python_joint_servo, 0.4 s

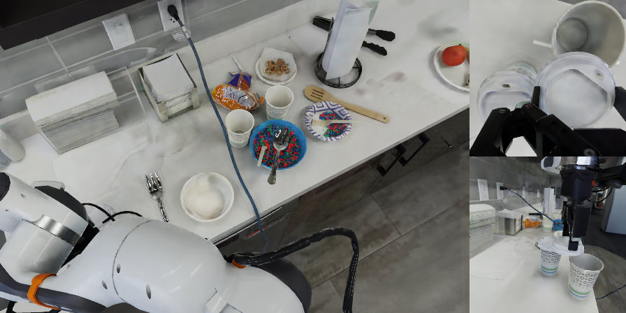R joints 5 24 52 -107 -22 120 24, 383 482 157, -2 -2 -100, -66 75 0, 78. Camera 169 91 1052, 45 0 -89, -1 -100 0
arm.servo_j([0.087, 0.424, 0.900, -1.867, -0.384, 2.103, 0.417])
arm.gripper.move(0.078)

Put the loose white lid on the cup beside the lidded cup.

arm.servo_j([0.087, 0.388, 0.919, -1.911, -0.379, 2.140, 0.445])
arm.gripper.move(0.040)
